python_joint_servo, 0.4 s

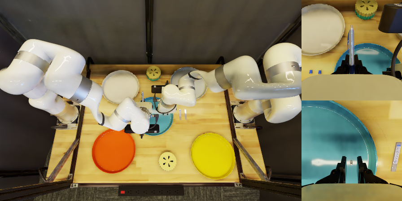R joints -1 19 -54 1 35 89, 5 -56 45, -1 0 -100, 0 -100 0, 19. L joints -13 12 -58 43 63 50, 28 79 134, 61 0 -79, 0 -100 -1, 10. Camera -306 39 1015, 37 -1 -93, 0 -100 0
right.servo_j([-0.019, 0.330, -0.951, 0.011, 0.609, 1.562])
right.gripper.move(0.019)
left.servo_j([-0.220, 0.209, -1.004, 0.745, 1.103, 0.880])
left.gripper.move(0.010)

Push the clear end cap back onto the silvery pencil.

right.servo_j([0.004, 0.377, -0.950, 0.011, 0.559, 1.583])
right.gripper.move(0.020)
left.gripper.move(0.004)
